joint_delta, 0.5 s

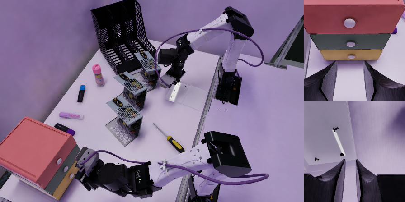R joints 24 91 55 -46 -2 -54, 257 -216 36, 11 9 -99, 97 -21 9, 15. L joints 27 79 44 23 31 6, 404 421 201, 98 -7 -18, -7 -100 0, 38. Camera 84 595 942, 21 -57 -80, -94 -35 0

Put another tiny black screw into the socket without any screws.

R498513502488480496499 L500500500500500500499
